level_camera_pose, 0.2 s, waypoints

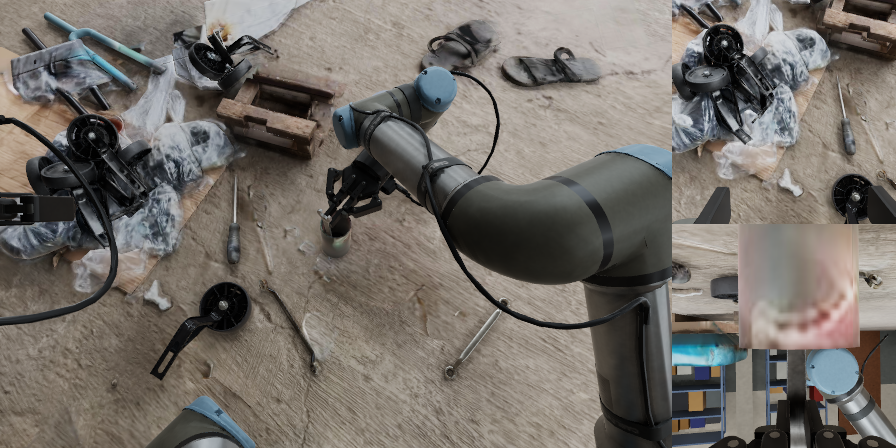R -10 740 384, -62 16 -77, 78 0 -63, 13. L -370 468 256, -3 88 48, 100 2 2, 88. Camera 895, 0 89 45, 100 0 0
R497685346438516423578500437013 L408617314497588548600502502088

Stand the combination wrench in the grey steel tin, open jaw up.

R497686346438516423578499437000
